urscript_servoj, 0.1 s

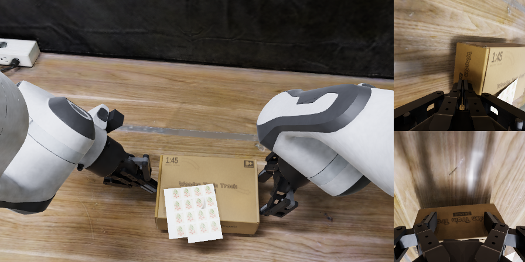R joints 6 26 2 -121 39 142 18, 565 -107 73, -1 41 -91, -100 -5 -1, 70. L joints -2 26 1 -122 -59 132 -1, 559 133 81, 4 -63 -77, 3 -77 63, 2. Camera 126 -1 804, 63 5 -77, 10 -100 1
servoj([0.1110, 0.4461, 0.0341, -2.1054, 0.6887, 2.4793, 0.3121]) # right
rq_move(44) # right
servoj([-0.0325, 0.4468, 0.0181, -2.1225, -1.0326, 2.3046, -0.0199]) # left
rq_move(250) # left

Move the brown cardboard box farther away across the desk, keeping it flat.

servoj([0.0865, 0.4660, 0.0279, -2.0698, 0.6959, 2.4496, 0.3106]) # right
servoj([-0.0585, 0.5055, 0.0023, -2.0224, -0.9988, 2.2733, -0.0714]) # left
rq_move(254) # left
